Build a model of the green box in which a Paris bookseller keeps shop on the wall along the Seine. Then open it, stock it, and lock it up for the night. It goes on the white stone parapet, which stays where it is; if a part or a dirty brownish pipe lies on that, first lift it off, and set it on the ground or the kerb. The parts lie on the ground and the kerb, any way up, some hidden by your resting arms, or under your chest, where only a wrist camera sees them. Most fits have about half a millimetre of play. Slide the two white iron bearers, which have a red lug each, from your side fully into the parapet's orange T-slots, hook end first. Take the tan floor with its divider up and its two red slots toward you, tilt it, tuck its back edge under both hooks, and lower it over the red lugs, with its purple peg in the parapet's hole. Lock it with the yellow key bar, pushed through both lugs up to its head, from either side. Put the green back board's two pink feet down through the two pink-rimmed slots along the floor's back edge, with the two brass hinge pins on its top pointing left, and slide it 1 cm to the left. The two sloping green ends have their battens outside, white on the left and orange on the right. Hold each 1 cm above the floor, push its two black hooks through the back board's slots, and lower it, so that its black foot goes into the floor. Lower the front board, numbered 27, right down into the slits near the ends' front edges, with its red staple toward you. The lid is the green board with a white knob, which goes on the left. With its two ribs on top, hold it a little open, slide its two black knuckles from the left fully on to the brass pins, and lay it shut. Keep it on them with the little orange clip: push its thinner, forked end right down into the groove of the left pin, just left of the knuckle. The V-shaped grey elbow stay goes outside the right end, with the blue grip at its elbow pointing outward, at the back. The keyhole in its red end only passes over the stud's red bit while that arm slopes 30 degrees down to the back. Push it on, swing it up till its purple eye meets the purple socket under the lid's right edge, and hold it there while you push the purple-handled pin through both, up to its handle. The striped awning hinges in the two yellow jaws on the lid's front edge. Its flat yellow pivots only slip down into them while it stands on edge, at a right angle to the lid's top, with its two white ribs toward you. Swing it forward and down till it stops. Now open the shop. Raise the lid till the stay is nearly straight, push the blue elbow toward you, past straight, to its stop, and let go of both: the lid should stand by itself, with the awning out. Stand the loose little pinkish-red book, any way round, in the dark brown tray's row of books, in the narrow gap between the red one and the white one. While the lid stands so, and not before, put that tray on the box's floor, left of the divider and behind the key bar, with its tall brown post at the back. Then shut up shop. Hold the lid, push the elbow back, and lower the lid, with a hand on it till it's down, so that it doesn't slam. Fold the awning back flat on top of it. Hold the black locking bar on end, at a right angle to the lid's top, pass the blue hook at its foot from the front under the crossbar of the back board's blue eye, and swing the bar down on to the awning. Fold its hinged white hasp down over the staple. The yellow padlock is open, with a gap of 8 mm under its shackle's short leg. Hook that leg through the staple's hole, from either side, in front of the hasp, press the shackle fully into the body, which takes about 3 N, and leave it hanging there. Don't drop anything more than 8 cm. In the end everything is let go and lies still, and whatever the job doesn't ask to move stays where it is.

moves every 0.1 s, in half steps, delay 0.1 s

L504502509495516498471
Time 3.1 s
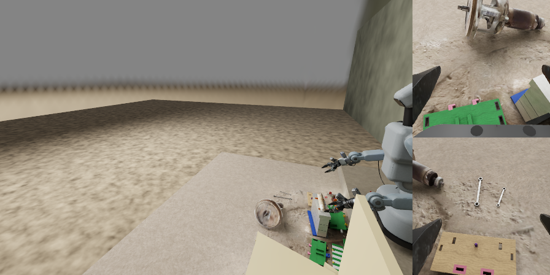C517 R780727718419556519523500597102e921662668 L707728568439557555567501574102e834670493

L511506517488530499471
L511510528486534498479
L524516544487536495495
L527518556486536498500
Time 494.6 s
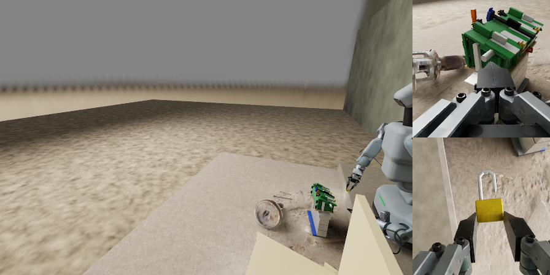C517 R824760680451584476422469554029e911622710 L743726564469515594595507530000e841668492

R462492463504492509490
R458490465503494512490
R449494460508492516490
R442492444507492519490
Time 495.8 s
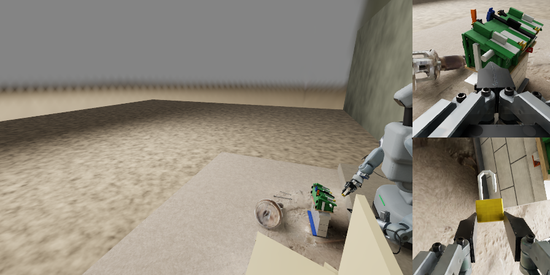C517 R797757655431570478428440535029e912645699 L743726564469515594595507530000e841668492

R464500471503496512490e483530488
R463500474503496512490e481530489
R450500466508494516490
R441500453507494519490
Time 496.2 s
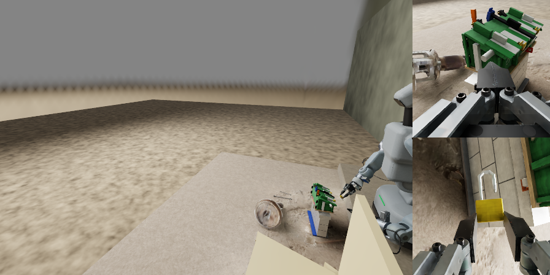C517 R788756647425562478434431529029e909653694 L743726564469515594595507530000e841668492

R462502472504498513490
R464502475504498513490
R453504467506496517490
R441500456507496519490
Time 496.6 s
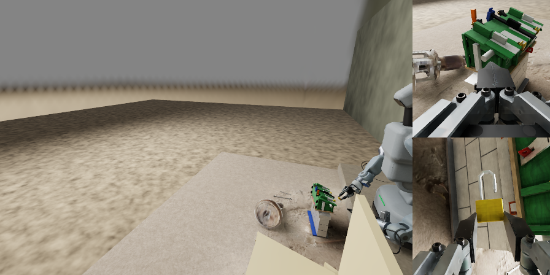C517 R778755639419554478442422524029e905661689 L743726564469515594595507530000e841668492

R462504472505498511490
R466504481503498510490
R463506483503498512490
R464504480503498510490
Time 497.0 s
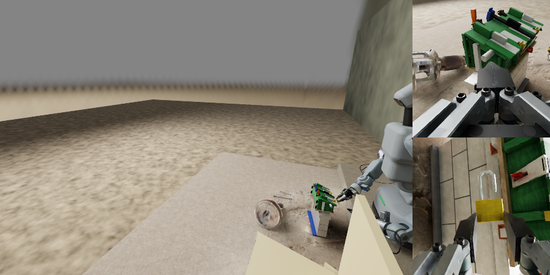C517 R770755632414546478450416521029e901668683 L743726564469515594595507530000e841668492

R472504483504498507490e474518493
R477504489503498505490
R486502494
R487504500
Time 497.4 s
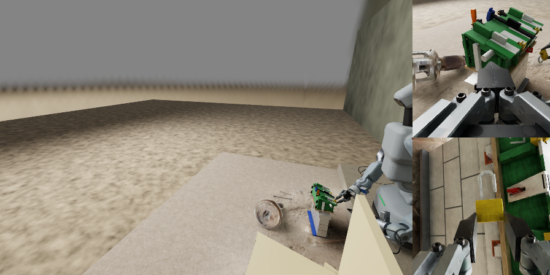C517 R765756628412542478454413519029e897672681 L743726564469515594595507530000e841668492

R485506501
R484508499
R484508499
R484508499
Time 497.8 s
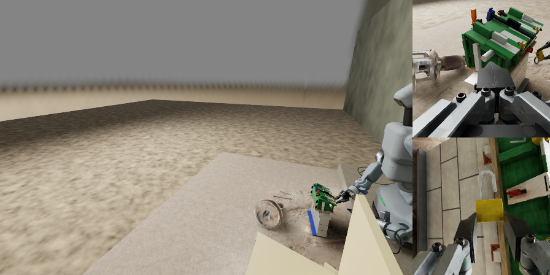C517 R762756628412542478454413519029e895674680 L743726564469515594595507530000e841668492

R485506501
R492504502
R496502502
hold
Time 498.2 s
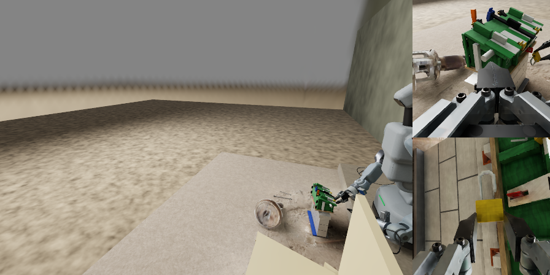C517 R760757628412542478454413519029e893675679 L743726564469515594595507530000e841668492

hold
R495498503499500503490
R492494502
R491492504498498501490
R491490504
R490486507
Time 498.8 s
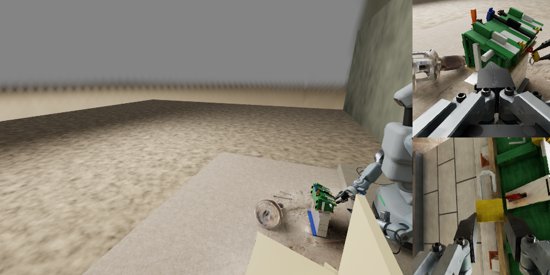C517 R759756627412541476454413519029e893675680 L743726564469515594595507530000e841668492

R492486506
R492488506
R492488506
R492488506
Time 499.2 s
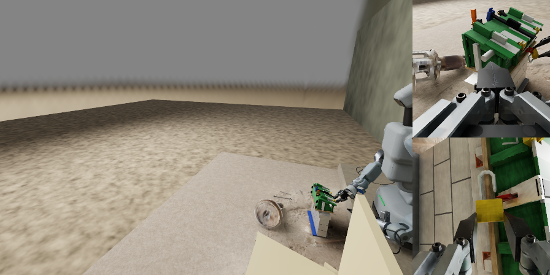C517 R758754628412541476454413519029e892674680 L743726564469515594595507530000e841668492

R490486507
R494490505
R495494504
R498498505
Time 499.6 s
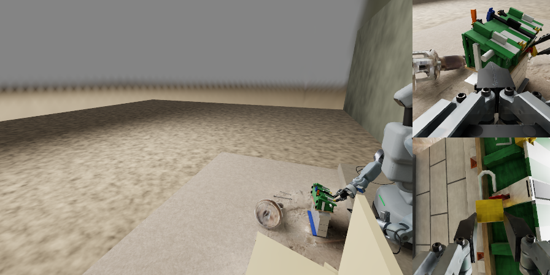C517 R757753628412541476454413519029e892674681 L743726564469515594595507530000e841668492

R498498505
R498498505
R497498504
R497498504
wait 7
R501500502
R500500504
R501500506
R501500506
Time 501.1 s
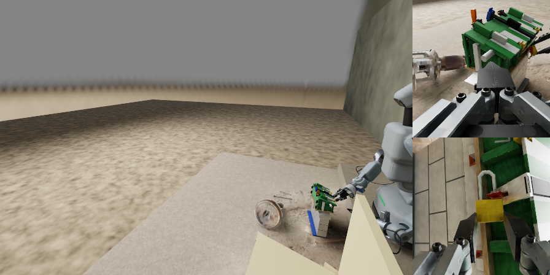C517 R757753629412541476454413519029e892674681 L743726564469515594595507530000e841668492

R503500505
R503500505
R503498505
R503498505
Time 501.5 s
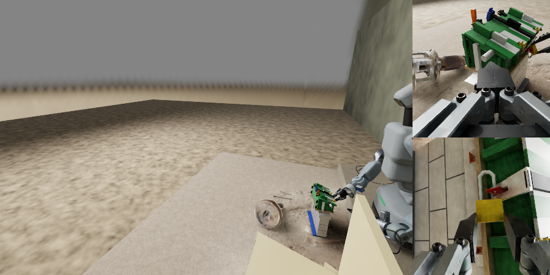C517 R757753630412541476454413519029e893673682 L743726564469515594595507530000e841668492

hold
hold
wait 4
L508510521495490489500
L516518541489480477500
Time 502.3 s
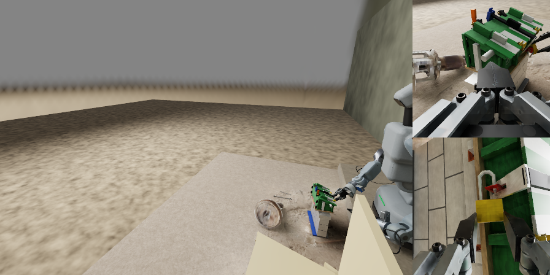C517 R757752631412541476454413519029e893673682 L743727564468516593595506532000e842667493

L527522556488476475500
L527522560489476477500
L526526563490478476500
L523528565489480477500e534486510
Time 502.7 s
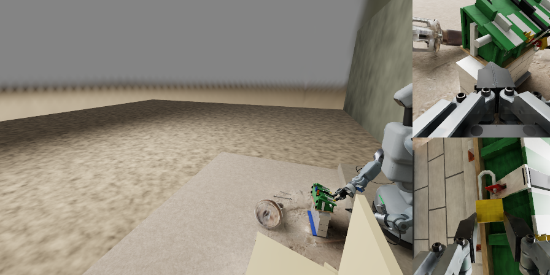C517 R757752631412541476454413519029e893673682 L747734575455534583586491550000e855665498

L514516547493488486500e510484488
L520518550495490485500
L516534552490482480500
L517524554495486485500e504500505
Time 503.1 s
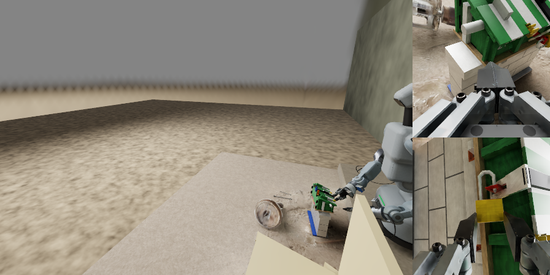C517 R757752631412541476454413519029e893673682 L749740583451545575579485560000e859664500

L511520555495486485500e488504495
L513532558489486481500
L515522564495488485500
L506518562495486485500e488522521
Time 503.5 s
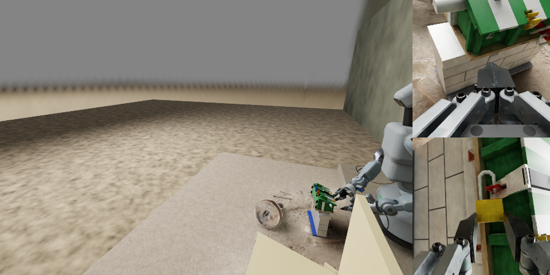C517 R757752631412541476454413519029e893673682 L751746594450556566569480570000e860666504

L506528562491482482500e478528524
L508518567495488485500
L507514561496490487500
L499512547495488489500e477526527
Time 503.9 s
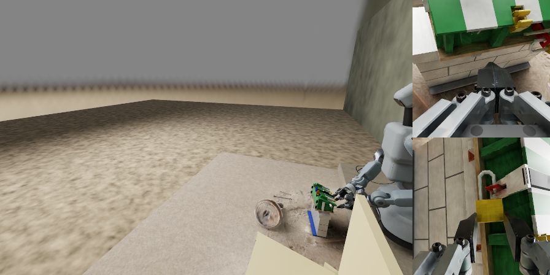C517 R757752631412541476454413519029e893673682 L753752605450565557558477578000e858671511

L500508545497490490500e470522512
L504510536496496491500
L502510528496496493500
L501506520e472510493
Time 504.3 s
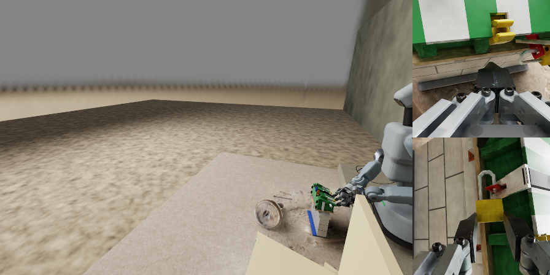C517 R757752631412541476454413519029e893673682 L752753612451570551551476583000e854675515

L501506515e464508475
L501504515
L500502518
L498502514e465508484
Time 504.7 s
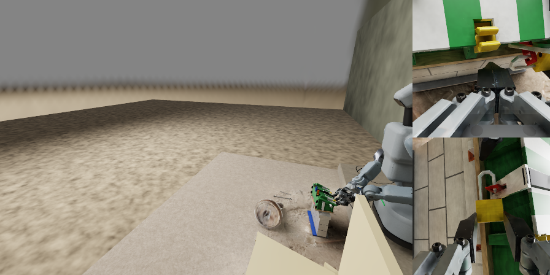C517 R757752631412541476454413519029e893673682 L752754616451571551550475583000e849677514

L501504515e457508476
L502502513
L504502507
Le488502493
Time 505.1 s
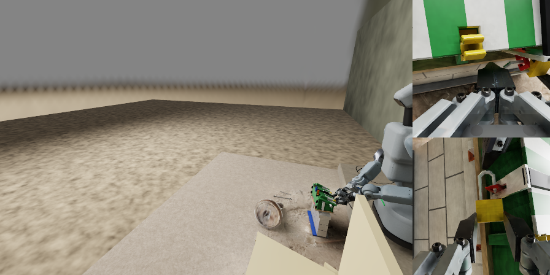C517 R757752631412541476454413519029e893673682 L752754618451571551550475583000e844678512

Le488502493
hold
hold
hold
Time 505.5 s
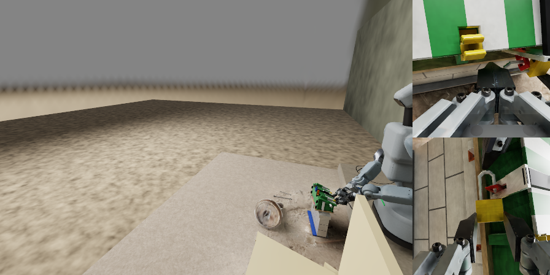C517 R757752631412541476454413519029e893673682 L752754618451571551550475583000e843678510

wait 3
L504502503
L508502507497500499500
L507502510e472504487
L507498514e462504481
L504498513
L507500514
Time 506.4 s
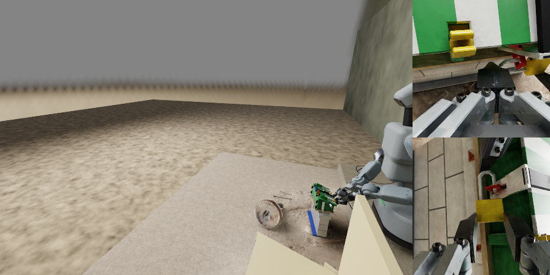C517 R758752631412541476454413519029e893673682 L753754619451572549550476583000e839679509

L504500513e477504494
L506500517e471504490
L509498518
L510498520
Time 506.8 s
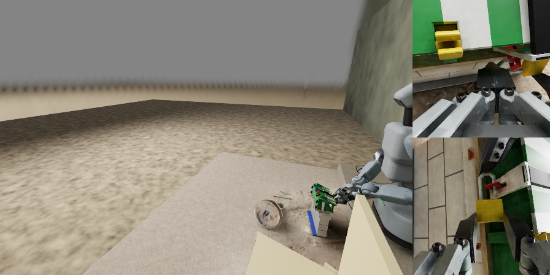C517 R757753631412541476454413519029e893673682 L753755621451572549549477584000e835679508

L507498514
L507498510e488502497
L505498506e488500495
L505498506
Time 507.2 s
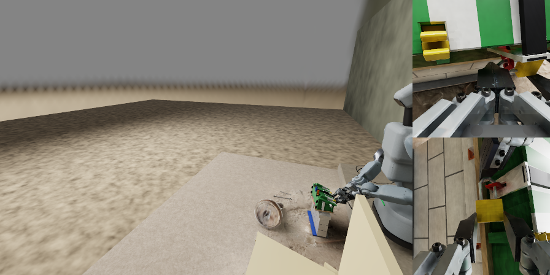C517 R757753631412541476454413519029e893673682 L753755622451572549549477584000e834680508

L505498506
L505498506
L504498505
L503498505
L502498504
L502498504
L502498504
L502498504
L502498504
L502498504
L505494487
L505490469
L502484459
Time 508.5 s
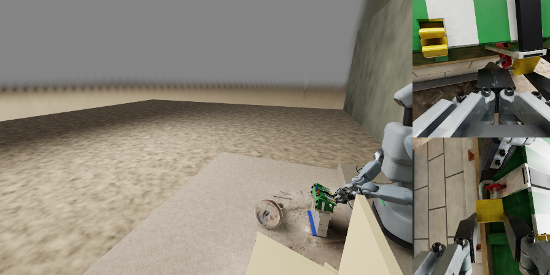C517 R757752631412541476454413519029e893673682 L755754622452572550550476583000e833679506

L495480453
R500502504 L495476453e494474456
R500502504 L495478453e493472454
R500502504 L493486468
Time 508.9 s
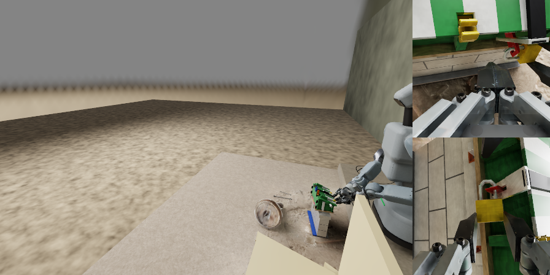C517 R757752630412541476454413519029e893673682 L756750614453572551550475583000e834674499

R500502504 L492496484
R500502504 L491500491
L491500491
L491502491
L490502489
L490502489
L491502491
L490502489
L490502489
L491502491
L490502489
L490502489
L491502491
L490502489
L490502489
L491502491
L490502489
L490502489
L491502491
L490502489
L490502489
L491502491
L490502489
L490502489
R500500500501498502514 L490502489
R500500500501498502514 L490502489
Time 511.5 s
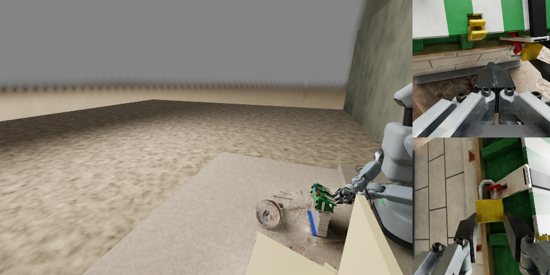C517 R758753631412541476455413519029e893673682 L757749613452572551550475583000e834673496

R500500500502500499512 L491502491
L494502492
R500498496 L496502495
R502500495 L496502495
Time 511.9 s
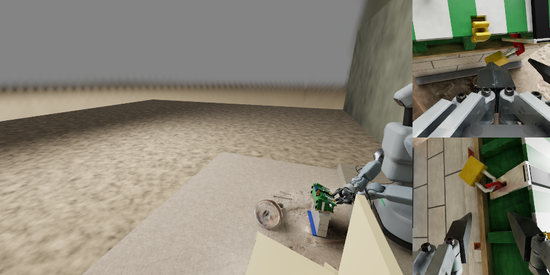C517 R757753632412541477455413518041e893673682 L756749612452572550550475583000e834673496

R502500495 L496502495
R500500496 L496502495
L496502495
L497502495
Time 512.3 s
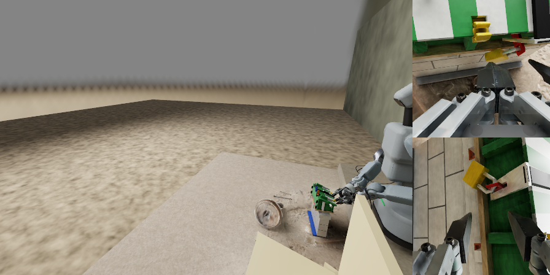C517 R757753631412541476455413518041e893673682 L756749612452572550550476583000e834673496

hold
R504506498498500501512
R508512498498500501512
R513518505500500500509
